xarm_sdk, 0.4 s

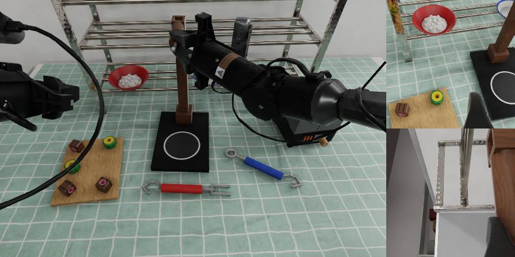R 453 47 301, 76 65 0, 0 1 -100, 24. L 306 227 298, 81 -22 -55, -26 -97 1, 38. Camera 0 29 528, 69 -2 -72, -3 -100 -1
right.set_servo_cartesian([452.9, 47.2, 301.5, -89.7, 0.2, -49.1])
right.set_gripper_position(204)
left.set_servo_cartesian([305.7, 227.1, 298.1, 179.0, -56.6, -14.1])
left.set_gripper_position(324)

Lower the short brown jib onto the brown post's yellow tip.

right.set_servo_cartesian([452.8, 47.3, 301.5, -89.7, 0.2, -49.1])
right.set_gripper_position(0)
left.set_servo_cartesian([351.3, 169.7, 342.1, 179.6, -60.5, -24.6])
left.set_gripper_position(333)
